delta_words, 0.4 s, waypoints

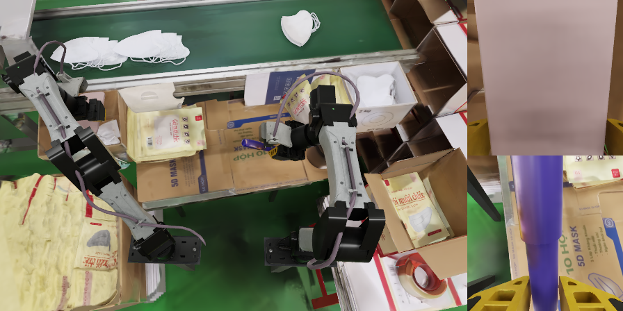R 105 760 362, -62 78 11, 0 -14 99, 18. L -429 781 463, 9 99 14, 99 -10 6, 80. Camera 967, 0 91 41, 100 0 0

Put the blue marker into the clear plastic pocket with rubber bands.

R left 18 down 4 away 4 tipnear 1 ccw 3 tipleft 2 close 18 L close 41
